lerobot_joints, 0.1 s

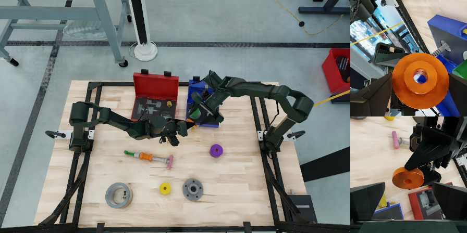R joints -35 95 62 -33 -50 76, 97 -95 149, -47 67 -58, 35 74 57, 73. L joints 4 113 54 43 -16 121, 81 -64 130, 33 -91 -25, 47 39 -79, 56. Camera -304 10 1007, 43 -1 -90, 0 -100 1
{"right_j1.pos": -34.9, "right_j2.pos": 94.9, "right_j3.pos": 62.5, "right_j4.pos": -33.3, "right_j5.pos": -50.1, "right_j6.pos": 76.4, "right_grip.pos": 92, "left_j1.pos": 3.7, "left_j2.pos": 112.8, "left_j3.pos": 54.5, "left_j4.pos": 43.4, "left_j5.pos": -16.0, "left_j6.pos": 121.2, "left_grip.pos": 70}

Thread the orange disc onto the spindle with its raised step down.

{"right_j1.pos": -32.4, "right_j2.pos": 96.5, "right_j3.pos": 60.9, "right_j4.pos": -27.5, "right_j5.pos": -49.1, "right_j6.pos": 80.2, "right_grip.pos": 93, "left_j1.pos": 3.7, "left_j2.pos": 112.8, "left_j3.pos": 54.5, "left_j4.pos": 43.4, "left_j5.pos": -16.0, "left_j6.pos": 121.2, "left_grip.pos": 19}
